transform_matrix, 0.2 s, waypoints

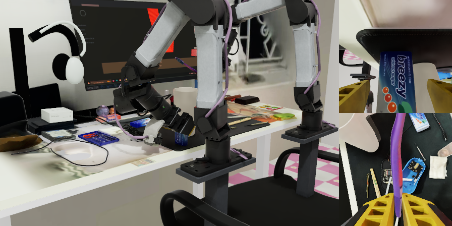R 324 -71 163, 6 51 -86, 97 -23 -7, 9. L 197 177 49, 2 -71 -71, 100 3 -1, 75. Camera -611 876 366, 75 -61 -24, -63 -77 0
right matrix: 0.236 0.970 0.057 0.324 0.830 -0.231 0.507 -0.071 0.505 -0.073 -0.860 0.163; gripper: 0.009
left matrix: -0.029 0.999 0.016 0.197 0.706 0.032 -0.707 0.177 -0.708 -0.009 -0.707 0.049; gripper: 0.075

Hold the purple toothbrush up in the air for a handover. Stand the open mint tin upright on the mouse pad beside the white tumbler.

right matrix: -0.070 0.996 -0.052 0.330 0.759 0.088 0.645 -0.053 0.647 0.006 -0.762 0.180; gripper: 0.000
left matrix: -0.012 1.000 0.020 0.197 0.709 0.023 -0.705 0.178 -0.705 0.006 -0.709 0.050; gripper: 0.076
